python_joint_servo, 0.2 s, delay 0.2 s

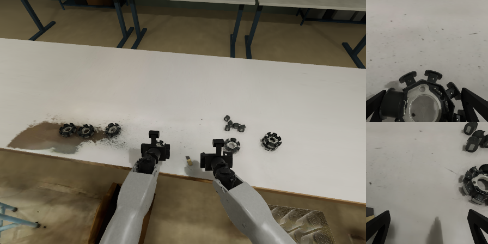R joints 5 -15 30 100 -30 -30 -34, 539 -76 88, 79 3 -61, 4 -100 -1, 89. L joints -5 10 -11 -92 15 34 -9, 595 186 62, 78 -6 -62, -7 -100 1, 84. Torso joints -110. Base. Head 0 53. Camera 158 58 836, 60 1 -80, 1 -100 -1
right.servo_j([0.083, -0.260, 0.515, 1.737, -0.532, -0.528, -0.588])
right.gripper.move(0.089)
left.servo_j([-0.079, 0.175, -0.193, -1.601, 0.259, 0.586, -0.153])
left.gripper.move(0.084)
torso.move(-0.110)
base.move(0.000, 0.000, 0.000)
head.move(0.000, 0.917)

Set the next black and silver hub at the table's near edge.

right.servo_j([0.084, -0.260, 0.515, 1.737, -0.532, -0.531, -0.591])
right.gripper.move(0.090)
left.servo_j([-0.120, 0.158, -0.222, -1.638, 0.242, 0.584, -0.176])
left.gripper.move(0.067)
